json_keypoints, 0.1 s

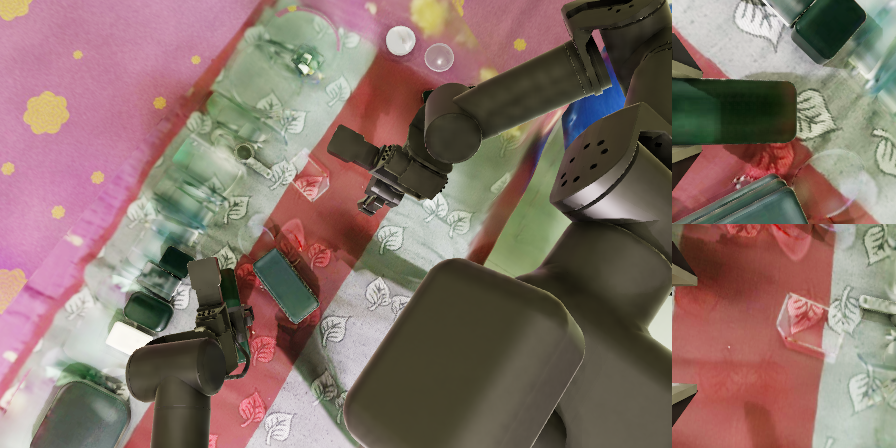R 267 -235 104, 25 5 -97, 19 -98 0, 72. L 340 109 43, 19 -16 -97, -65 -76 0, 48. Camera 155 28 1224, 11 -15 -98, -80 -60 0
{"right": {"points": [236.3, -241.2, 220.3, 257.9, -190.1, 104.3, 275.6, -280.7, 104.4]}, "left": {"points": [317.3, 128.0, 158.8, 318.0, 82.7, 42.5, 362.2, 134.7, 42.5]}}

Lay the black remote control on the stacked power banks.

{"right": {"points": [236.4, -241.2, 220.3, 257.9, -189.9, 104.3, 275.6, -281.0, 104.4]}, "left": {"points": [320.1, 127.2, 184.7, 326.9, 86.4, 69.0, 361.3, 127.0, 68.9]}}
